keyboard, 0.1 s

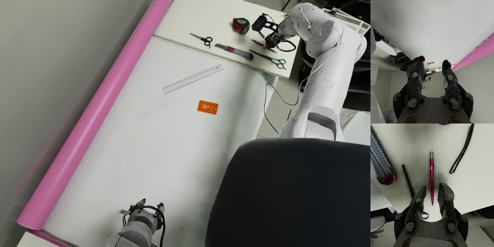R 393 879 771, -19 93 31, 61 -13 78, 30. L -108 753 34, 6 88 47, -89 -16 42, 40. Camera 917, 0 92 38, 100 0 0

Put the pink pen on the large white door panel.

R> r7 s1
